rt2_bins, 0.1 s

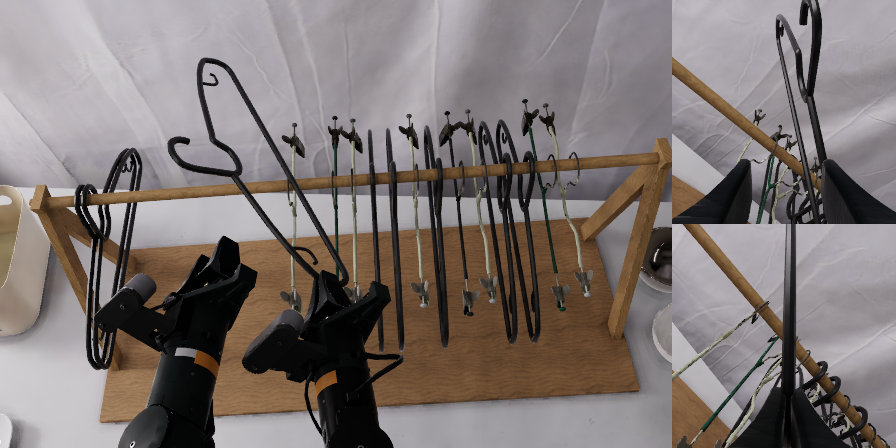R 370 98 404, 95 24 -19, 30 -62 72, 4. L 370 216 454, 98 3 -17, 15 -69 71, 37. Camera 10 -1 1075, 55 12 -83, 10 -99 -8

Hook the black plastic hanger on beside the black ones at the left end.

0 128 128 128 128 128 128 255 132 125 130 125 135 127 164
